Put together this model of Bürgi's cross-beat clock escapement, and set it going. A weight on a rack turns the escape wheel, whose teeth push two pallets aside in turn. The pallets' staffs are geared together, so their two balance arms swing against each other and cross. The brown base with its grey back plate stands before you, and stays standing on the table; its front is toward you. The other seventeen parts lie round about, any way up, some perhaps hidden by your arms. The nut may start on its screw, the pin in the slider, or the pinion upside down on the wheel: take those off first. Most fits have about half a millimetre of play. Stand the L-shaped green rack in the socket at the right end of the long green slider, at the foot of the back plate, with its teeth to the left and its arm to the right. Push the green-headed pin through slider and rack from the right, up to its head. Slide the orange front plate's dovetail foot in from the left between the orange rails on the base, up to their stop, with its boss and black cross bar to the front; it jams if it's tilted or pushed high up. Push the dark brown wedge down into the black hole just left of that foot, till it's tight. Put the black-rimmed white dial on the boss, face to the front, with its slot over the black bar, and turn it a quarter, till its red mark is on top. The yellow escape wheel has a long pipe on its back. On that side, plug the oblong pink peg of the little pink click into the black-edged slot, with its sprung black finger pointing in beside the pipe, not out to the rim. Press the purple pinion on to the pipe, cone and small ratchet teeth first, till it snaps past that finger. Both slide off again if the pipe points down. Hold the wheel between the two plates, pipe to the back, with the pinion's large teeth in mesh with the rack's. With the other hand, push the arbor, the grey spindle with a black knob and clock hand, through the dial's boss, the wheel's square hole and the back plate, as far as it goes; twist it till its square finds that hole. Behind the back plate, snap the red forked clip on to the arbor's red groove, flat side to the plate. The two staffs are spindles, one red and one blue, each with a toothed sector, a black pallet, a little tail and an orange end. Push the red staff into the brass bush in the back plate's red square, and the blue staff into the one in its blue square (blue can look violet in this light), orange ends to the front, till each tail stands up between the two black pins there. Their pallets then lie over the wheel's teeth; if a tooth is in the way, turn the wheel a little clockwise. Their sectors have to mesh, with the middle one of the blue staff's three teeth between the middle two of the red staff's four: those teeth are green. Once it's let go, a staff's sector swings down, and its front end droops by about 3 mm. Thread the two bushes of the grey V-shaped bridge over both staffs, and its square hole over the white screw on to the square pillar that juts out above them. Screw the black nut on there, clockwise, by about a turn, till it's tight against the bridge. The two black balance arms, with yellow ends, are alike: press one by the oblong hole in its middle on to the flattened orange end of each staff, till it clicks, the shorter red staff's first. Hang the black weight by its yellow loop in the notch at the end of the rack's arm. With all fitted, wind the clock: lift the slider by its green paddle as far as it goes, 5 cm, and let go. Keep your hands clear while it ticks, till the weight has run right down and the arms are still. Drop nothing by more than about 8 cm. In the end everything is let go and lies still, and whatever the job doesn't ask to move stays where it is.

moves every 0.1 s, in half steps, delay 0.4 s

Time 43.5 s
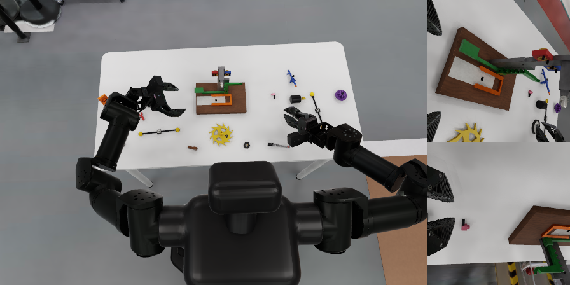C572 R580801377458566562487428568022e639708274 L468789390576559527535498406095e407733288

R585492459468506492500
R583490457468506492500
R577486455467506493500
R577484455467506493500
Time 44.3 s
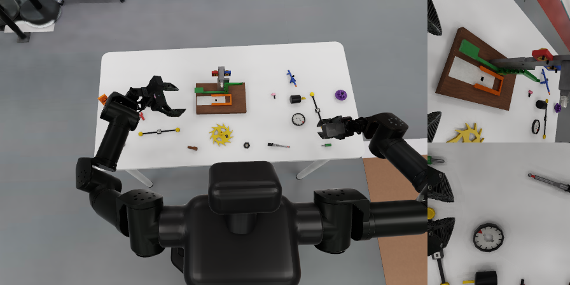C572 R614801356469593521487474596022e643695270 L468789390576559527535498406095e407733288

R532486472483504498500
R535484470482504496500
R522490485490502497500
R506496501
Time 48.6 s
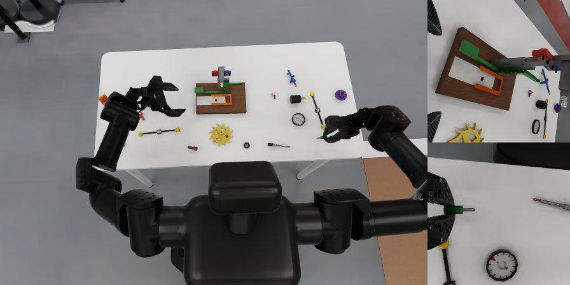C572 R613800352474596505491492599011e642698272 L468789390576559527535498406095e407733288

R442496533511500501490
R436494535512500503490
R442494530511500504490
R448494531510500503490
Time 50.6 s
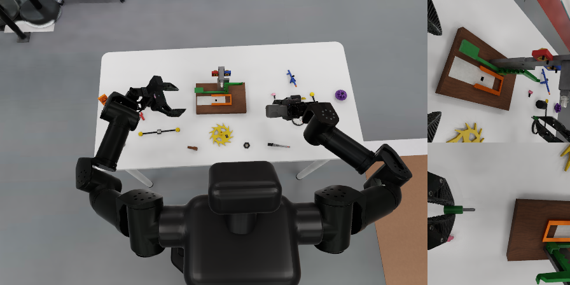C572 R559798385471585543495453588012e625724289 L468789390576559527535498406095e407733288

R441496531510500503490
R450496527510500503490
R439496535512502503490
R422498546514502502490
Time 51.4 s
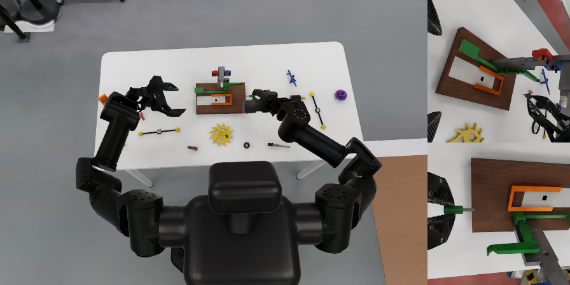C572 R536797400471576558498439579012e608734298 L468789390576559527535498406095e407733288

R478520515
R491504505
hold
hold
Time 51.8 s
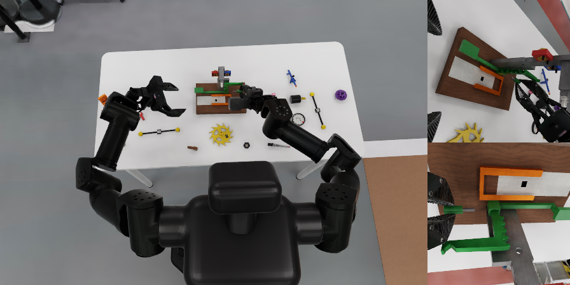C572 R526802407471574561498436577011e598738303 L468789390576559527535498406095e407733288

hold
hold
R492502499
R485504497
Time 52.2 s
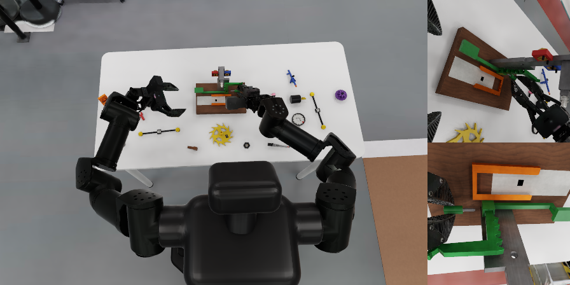C572 R524803408471574560498436577011e595738304 L468789390576559527535498406095e407733288

R485504497
R492502499
hold
R500498500
R500500500
R499500498
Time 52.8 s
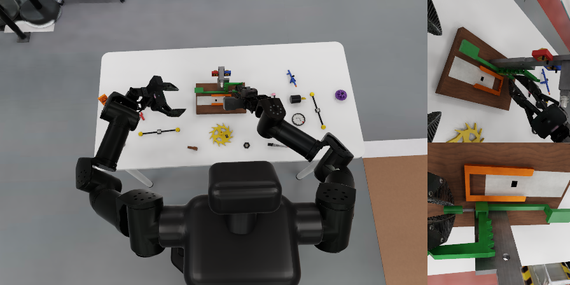C572 R522803407470574560498436577011e594739304 L468789390576559527535498406095e407733288

R499502498
hold
R498502501
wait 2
R498498501
hold
R500498500
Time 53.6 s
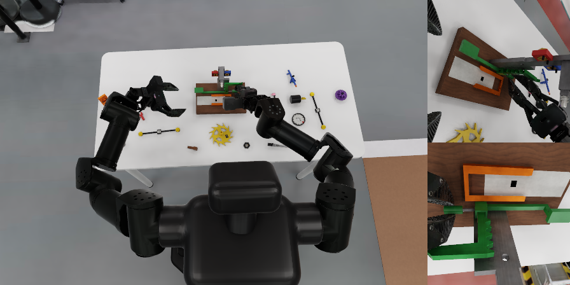C572 R522804407471574560498436577012e593739304 L468789390576559527535498406095e407733288

hold
R500498500
R500498497
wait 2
R499502496
R499502496
R499502498
R500504500
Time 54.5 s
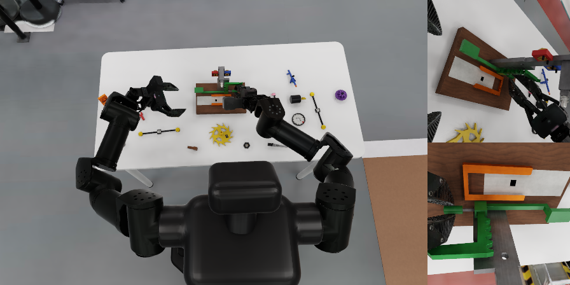C572 R522803407471574561498436577012e593739304 L468789390576559527535498406095e407733288

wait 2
R498502501
hold
R497500500
hold
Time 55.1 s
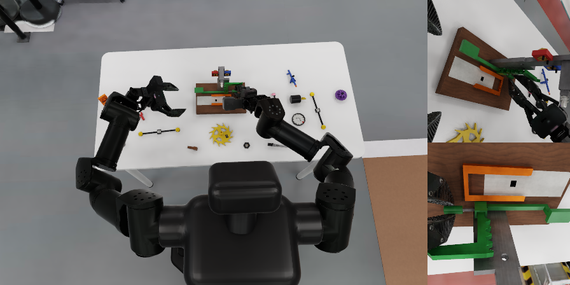C572 R522803407471574561498436577012e593739304 L468789390576559527535498406095e407733288

R496498501
R496498501
R496498501
hold
hold
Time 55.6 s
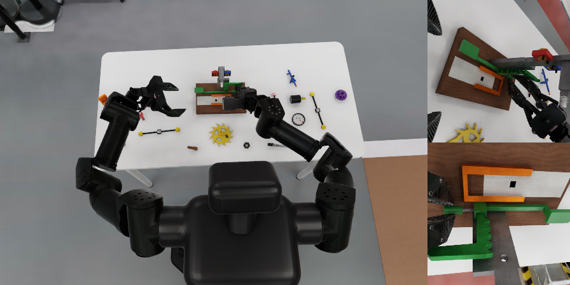C572 R521804407471574561498436577012e593739304 L468789390576559527535498406095e407733288

hold
hold
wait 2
R500500500
R497500500
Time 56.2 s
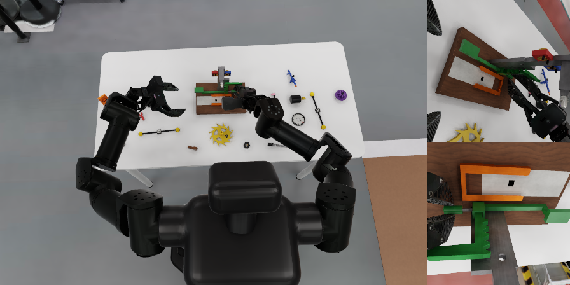C572 R521803407471574561498436577011e592739304 L468789390576559527535498406095e407733288

R494500499
R493500501
R496500501
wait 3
R496500501
R492500499
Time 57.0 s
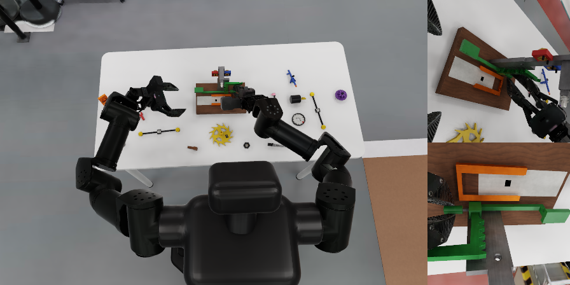C572 R520803407470574560498436577011e592739305 L468789390576559527535498406095e407733288

R489500499
R487500500
R491500502
R496498501
R497498500
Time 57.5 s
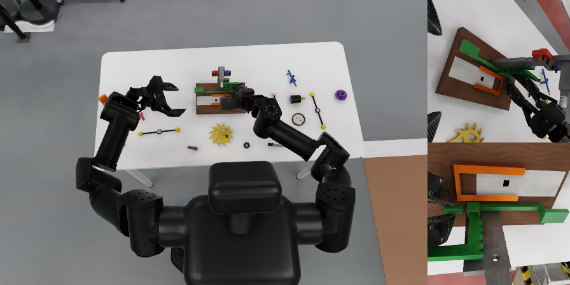C572 R518803407471574561498436577011e591739305 L468789390576559527535498406095e407733288

hold
hold
hold
hold
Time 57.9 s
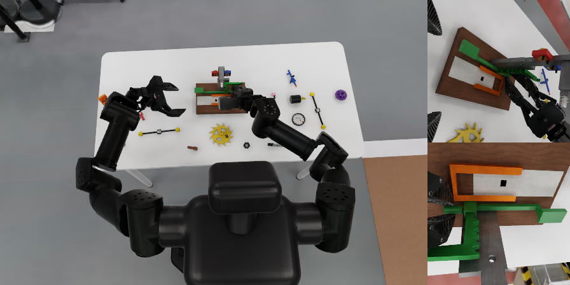C572 R518804407471574560498436577012e590739305 L468789390576559527535498406095e407733288

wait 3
R496498501
R494498499
R494498499
R496498501
R496498501
R496498501
R496500501
R496500501
R496498501
R496498501
R496498501
R496498501
R496498501
R496498501
R496498501
R497498500500500500514
R498500501
hold
R499502496500500500494
R499502496500500500492
R499502498500500500493
hold
hold
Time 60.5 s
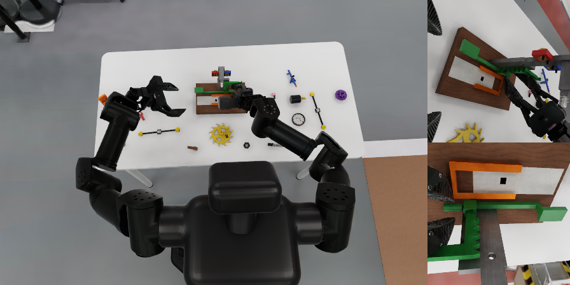C572 R518803408471574561499436577021e590739305 L468789390576559527535498406095e407733288

hold
hold
R502494493
R504486486
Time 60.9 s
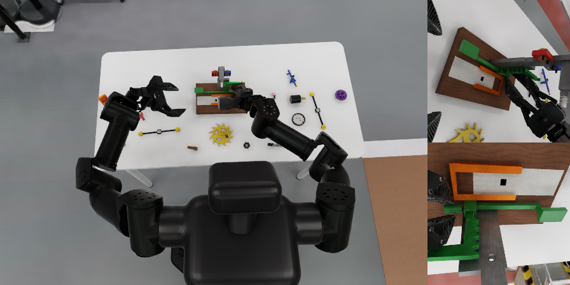C572 R518804408471574561499436577015e590739305 L468789390576559527535498406095e407733288

R512484486
R528492491
R547502498
R548506503
R542508505
R532514508
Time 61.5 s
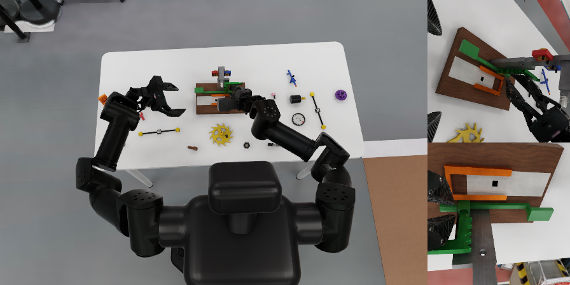C572 R517800405469573561498436576014e592739304 L468789390576559527535498406095e407733288

R525516509
R525518509
R517516509
R513516510
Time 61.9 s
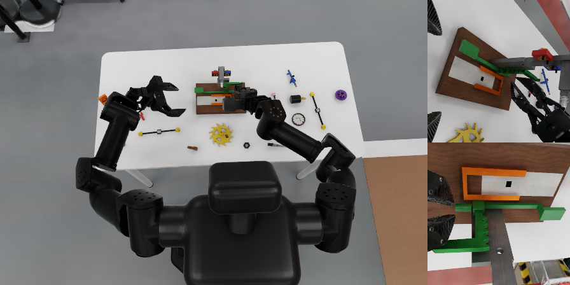C572 R521800405469573561498435576014e595739303 L468789390576559527535498406095e407733288

R509516511
R510512510
R512508506
R514506502
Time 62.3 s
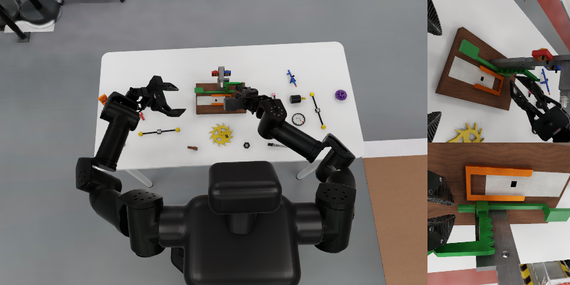C572 R522802407470573561498436576014e595739303 L468789390576559527535498406095e407733288

R514506502
R514506502
R514506502
R510504500
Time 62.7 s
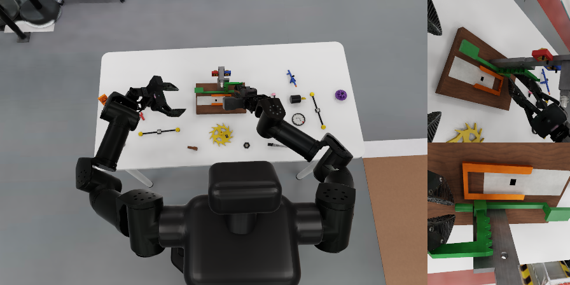C572 R521803408470573561498436576014e593739304 L468789390576559527535498406095e407733288

R507504499
hold
hold
hold
hold
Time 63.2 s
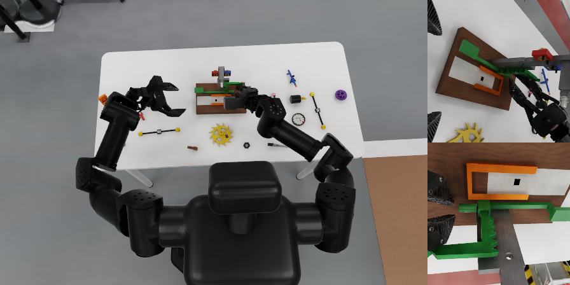C572 R523804408471574561499436577014e594739304 L468789390576559527535498406095e407733288

R500500500500500500486
R500500500500500500486
R500500500500500500493
hold
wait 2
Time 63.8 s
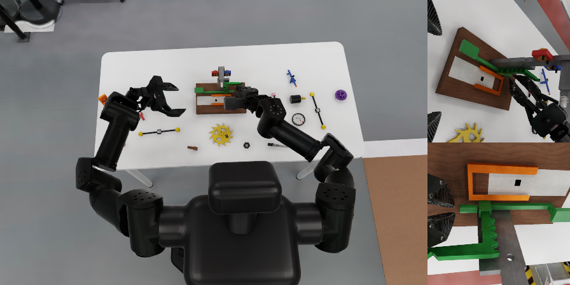C572 R523804408471574561499436577000e594739304 L468789390576559527535498406095e407733288

R493500501
R488500501
R487500500
R490498500
R491498502
R491496502
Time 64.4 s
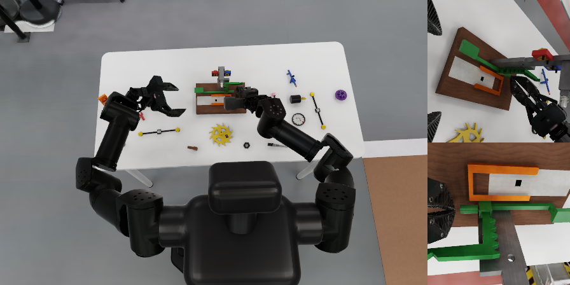C572 R523804408471574561499436577000e593739304 L468789390576559527535498406095e407733288

R491496502
R493496501
R494496502
R496496501
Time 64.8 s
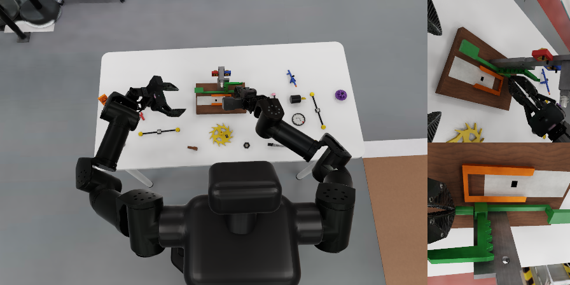C572 R521805408471574561499436577000e592739304 L468789390576559527535498406095e407733288

R496498501
R496498501
R496498501
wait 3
R508492494 L483502498502488499460
R519484488 L465504494503478500460
R527468473498500501500 L459510487501478502460
R533458464 L467506488500480500475
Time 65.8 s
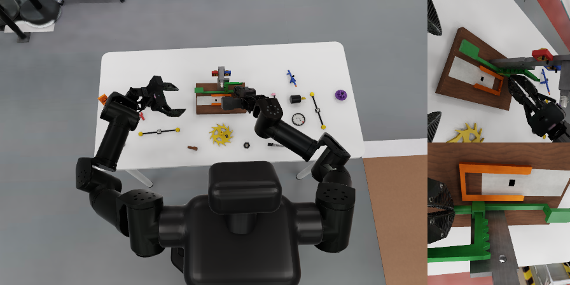C572 R521804408471574561499436577000e593739304 L468789390576559527535498406095e406733287

R529464469497500505500 L469506489500480500491
R526480475490500510500 L467504490502480499500
R528490481488502514500 L467506490502480499500
R526492485487504516500 L466508489500480500500
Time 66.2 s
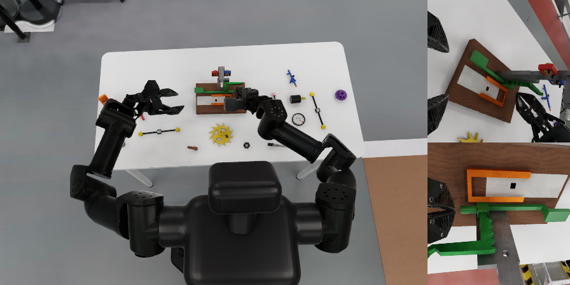C572 R524798403470574560499437577000e598738302 L461790389570559540550500413052e403734280

R528498483487504516500 L467506490500480500500
R526496487488502517500 L465506492500480500500
R526498485487502516500 L467506490500480500500
R530498486486504514500 L467504490501480502500
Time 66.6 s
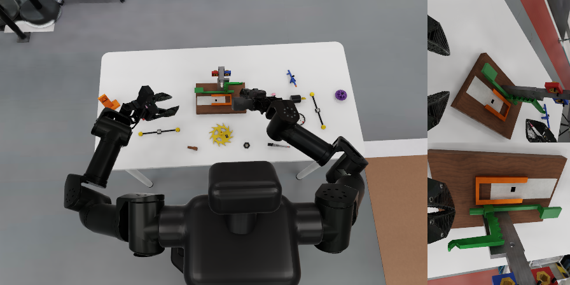C572 R528795398463576554505444582000e604737298 L454791388564558551562500422050e400733272

R527498486487504516500 L468504492503480500500
R526498487488504514500 L468504492502480499500
R527500486487502513500 L468506492500480500500
R526498487487502516500 L469504494500482500500
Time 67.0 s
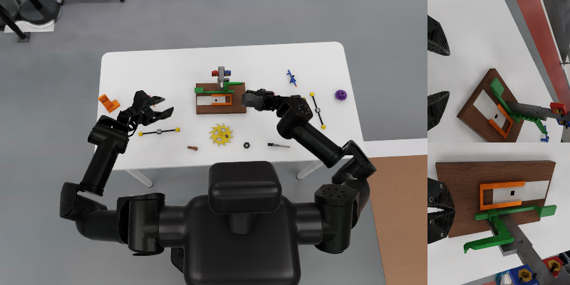C572 R531794395454576547512453587000e609737295 L447792387555558561574501432050e398733266

R529498488487504516500 L471504492502480499500
R527500486487504516500 L468506492502478499500
R526498485487502516500 L470508491500480500500
R527498486486504514500 L467504493500480500500
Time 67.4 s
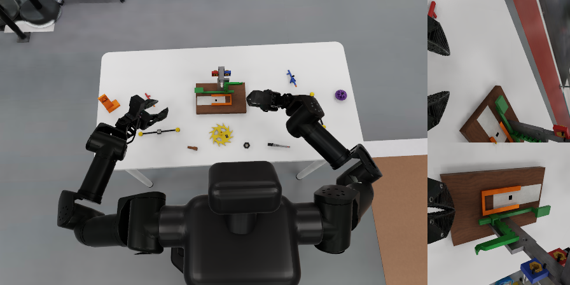C572 R534793392446574541518463591000e612736292 L440793386545557569583502444050e397734259

R529498488486504514500 L468502495502480499500
R526498487487502516500 L468504495502480499500
R527500486487504516500 L468506495502480499500
R527500486487504516500 L468504495502480499500
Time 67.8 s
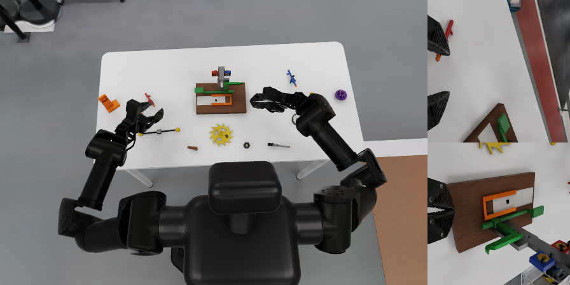C572 R538792388438571534523475594000e615736289 L433794385534556576591502458050e398735254

R526498485487502516500 L469504494500480500500
R526498487487504516500 L471504495500480500500
R527498486487504516500 L472504497502480499500
R528498483484502518500 L469504496502480499500
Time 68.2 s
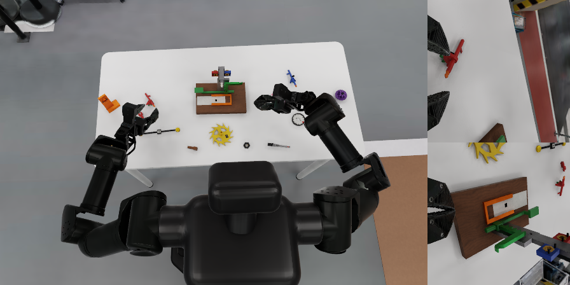C572 R541791385430566528527487596000e616735287 L426795384522555581596502472050e401737250

R521500491490502510500 L468504495502480499500
R513502500 L466502496502480499500
R504500499 L466504496502478499500
R503498500 L468504498502478499500
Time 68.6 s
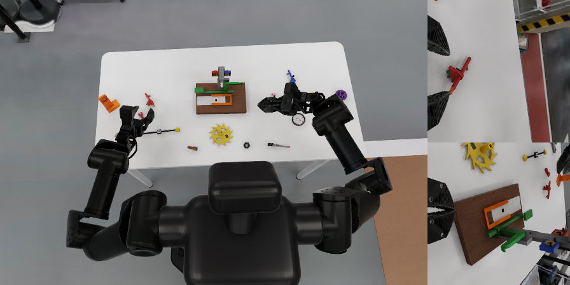C572 R545790382422559522528501596000e617736285 L419796384510554584599503487050e404740247

R503498500 L470504498500480500500
R504498502 L468502498500480500500
L468498502503480500500
L470500501503480500500
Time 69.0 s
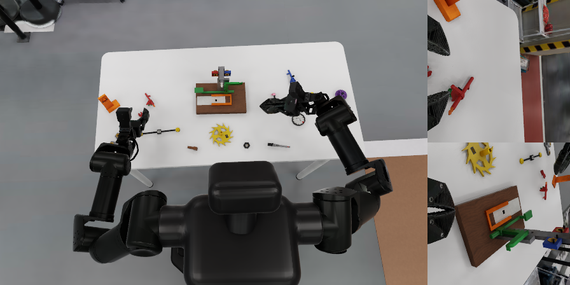C572 R546790382422558522529502596000e617736285 L412796383496553585600502503050e408743245

L467502500502480499500
L464502500502480499500
L464502500502480499500
L464502500502478499500
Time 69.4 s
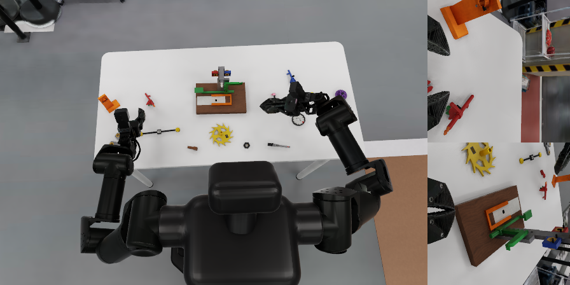C572 R547790382422558522529502596000e618735285 L405797383484552584598502518050e412747245

L466502502503478500500
L466502502503480500500
L466504502502480499500
L463500501502478499500
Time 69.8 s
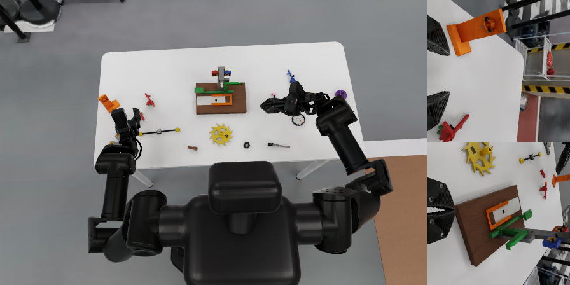C572 R547790382422558522529502596000e618735285 L398798383471552581595502533050e416750246

L466500502503478500500
L466500502503480500500
L464504503502478499500
L458502502503474500500
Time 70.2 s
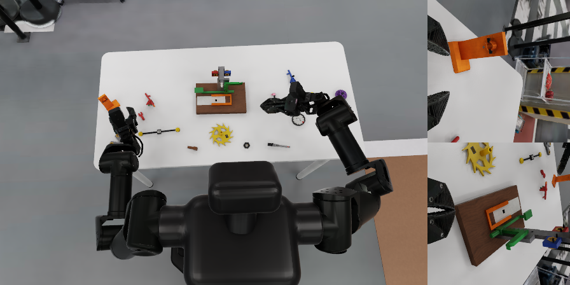C572 R547790382422558522529502596000e618735285 L391798382459551576588501547050e421753249

L477500503503484500500
L493500501
L496498501
hold
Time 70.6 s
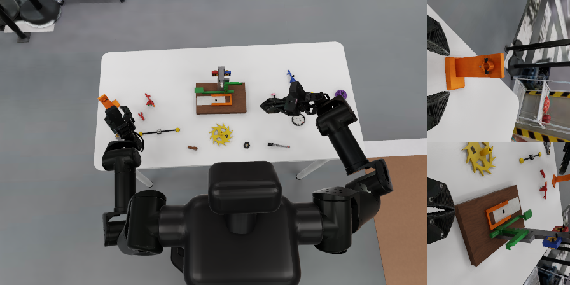C572 R547790382422558522529502596000e618735285 L384799383447550569579500561050e425755253

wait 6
L488514514
L480524526497500500500
L484524525
L486516524
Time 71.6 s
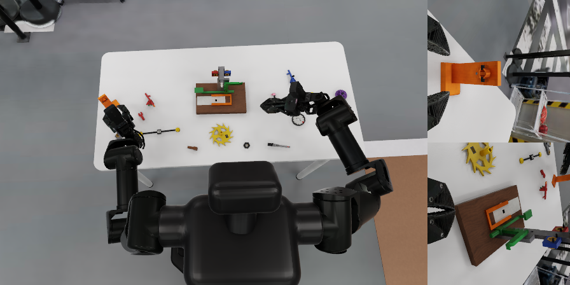C572 R547790382422558522529502596000e618735285 L383799383446549568578500562050e427756256

L488516520
L490512516
L493510513
L494508512
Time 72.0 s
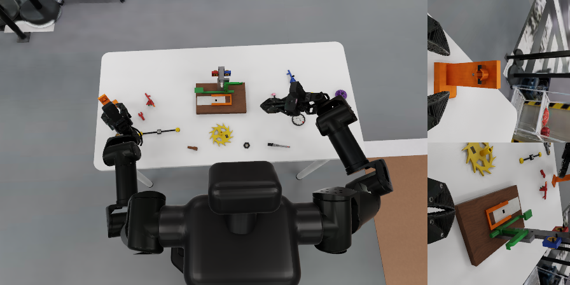C572 R547790382422558522529502596000e618735285 L378803388445550567578500563050e426755260

L497506510
L496504508
L496506511
L494506512
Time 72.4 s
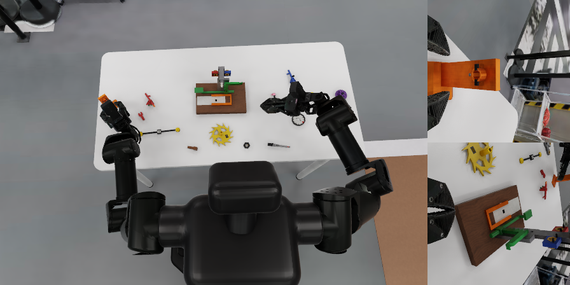C572 R547790382422558522529502596000e618735285 L376805390445550567578500563050e426755264

L498504507
hold
hold
hold
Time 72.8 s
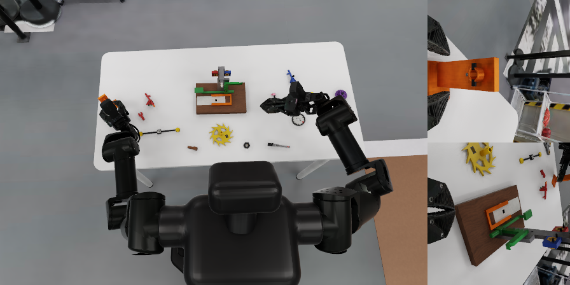C572 R547790382422558522529502596000e618735285 L375806392445550567578500563050e426755266

L503500500500500500460
L503500500500500500460
L501500502500500500460
L501500502500500500465
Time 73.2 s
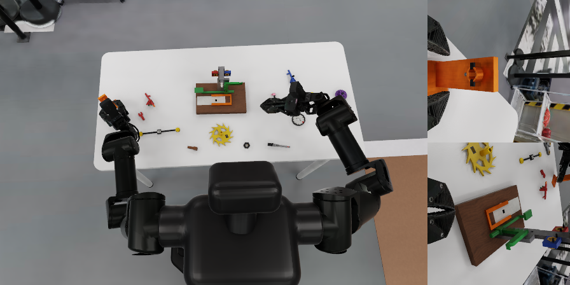C572 R547790382422558522529502596000e618735285 L375806392445550567578500563050e426754266

L501500502500500500465
L500500500500500500465
hold
hold
